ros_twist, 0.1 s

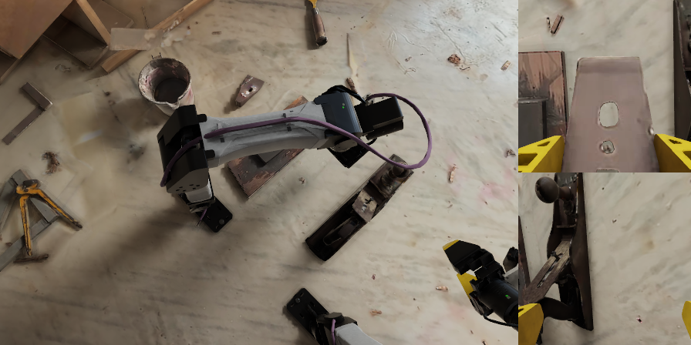R 300 -296 169, 25 50 -83, -5 -85 -53, 94. L 331 58 166, 35 -4 -94, -8 -100 1, 59. Camera 36 35 820, 16 16 -97, 71 -71 0

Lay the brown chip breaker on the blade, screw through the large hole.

right_twist: {linear: {x: 0.000, y: 0.000, z: 0.000}, angular: {x: 0.00, y: 0.00, z: 0.00}}
right_gripper: {position: 0.094}
left_twist: {linear: {x: 0.014, y: -0.257, z: -0.007}, angular: {x: 0.01, y: 0.36, z: -0.06}}
left_gripper: {position: 0.041}
